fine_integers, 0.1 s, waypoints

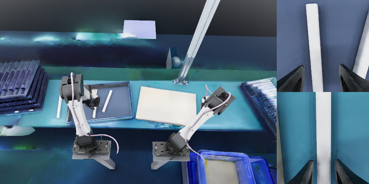R 337 -551 25, 34 -8 -94, -15 -99 3, 28. L 348 293 57, 34 -1 -94, 2 -100 2, 45. Camera -182 -28 1141, 51 0 -86, 2 -100 2
33686,-55130,2536,30328,-2217,5365,2788,34799,29260,5707,30753,402,5390,4518

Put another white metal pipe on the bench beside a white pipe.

33729,-54821,6631,30638,-2063,5730,2797,34806,29472,5848,30974,692,5646,4636
